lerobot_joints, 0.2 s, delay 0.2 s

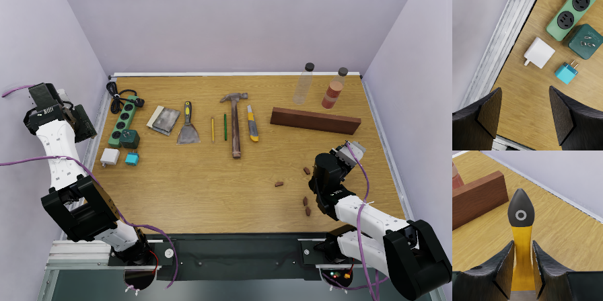R joints 22 61 14 31 66 16, 277 -360 131, 69 -71 -11, -72 -69 -2, 20. L joints 30 88 84 -52 0 0, 316 491 193, 48 28 -83, 51 -86 0, 57. Camera -163 35 942, 50 0 -87, -1 -100 0
{"right_j1.pos": 21.7, "right_j2.pos": 60.8, "right_j3.pos": 13.7, "right_j4.pos": 31.2, "right_j5.pos": 66.3, "right_j6.pos": 16.0, "right_grip.pos": 25, "left_j1.pos": 29.8, "left_j2.pos": 87.8, "left_j3.pos": 83.9, "left_j4.pos": -51.9, "left_j5.pos": -0.2, "left_j6.pos": -0.1, "left_grip.pos": 69}

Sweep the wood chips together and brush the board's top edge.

{"right_j1.pos": 26.8, "right_j2.pos": 57.4, "right_j3.pos": 20.3, "right_j4.pos": -3.7, "right_j5.pos": 70.7, "right_j6.pos": 35.3, "right_grip.pos": 0, "left_j1.pos": 29.8, "left_j2.pos": 87.8, "left_j3.pos": 83.9, "left_j4.pos": -51.9, "left_j5.pos": -0.2, "left_j6.pos": -0.1, "left_grip.pos": 68}
